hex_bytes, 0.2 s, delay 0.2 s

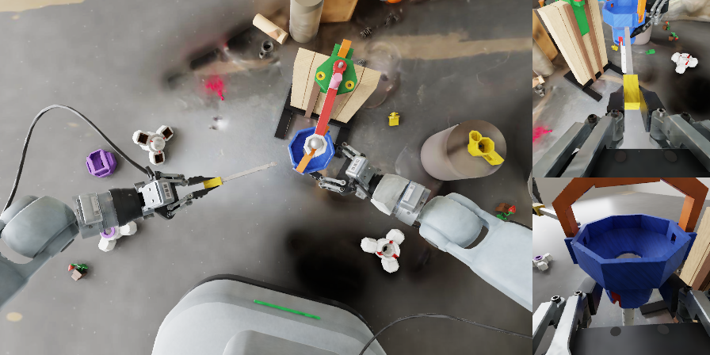R 61 674 97, -81 35 48, 51 0 86, 58. L -141 627 31, 81 52 26, 30 0 -95, 16. Camera 967, -5 100 7, 100 5 0

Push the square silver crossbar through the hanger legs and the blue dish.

7F67F67FD69E80188DD46800800800800800800FFF
